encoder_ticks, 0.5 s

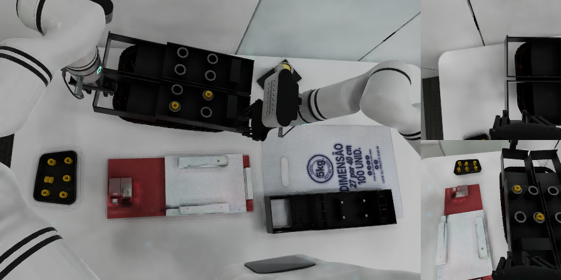R joints 54 108 -108 -83 -121 -83 152, 341 29 161, 7 47 -88, 99 -14 0, 15. L joints -54 -65 -49 -63 -84 79 167, 412 350 177, 9 6 -99, -14 -99 -7, 23. Camera 148 208 858, 22 -14 -97, -4 -99 14
2665,3277,814,1100,676,1102,3776,15,1431,1312,1495,1332,1093,2941,3951,23

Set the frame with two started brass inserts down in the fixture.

2666,3274,812,1100,678,1103,3778,16,1426,1302,1493,1386,1090,2941,3994,24
